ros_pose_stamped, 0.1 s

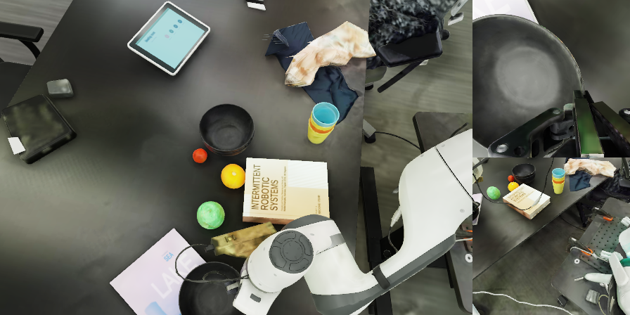R 733 307 81, 18 8 -98, -90 -38 -20, 4. Camera 749 396 976, 3 -44 -90, -100 -7 0
pose: {position: {x: 0.7328, y: 0.3069, z: 0.0810}, orientation: {x: -0.828, y: 0.551, z: -0.054, w: 0.085}}
gripper: {position: 0.0042}

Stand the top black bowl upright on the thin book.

pose: {position: {x: 0.7418, y: 0.3110, z: 0.0782}, orientation: {x: -0.829, y: 0.549, z: -0.058, w: 0.092}}
gripper: {position: 0.0000}
